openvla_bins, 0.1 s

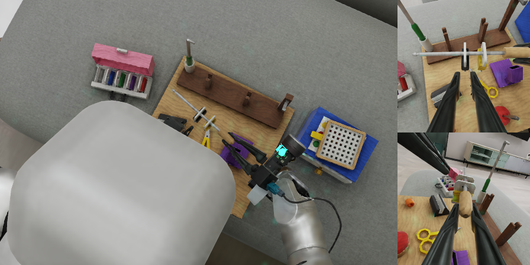R 60 16 899, -74 -66 11, 64 -75 -16, 13. L -23 -8 885, 56 -52 65, 74 66 -11, 14. Camera 1007, 0 -16 -99

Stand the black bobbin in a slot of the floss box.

128 128 128 128 128 128 0 131 125 132 128 128 128 89
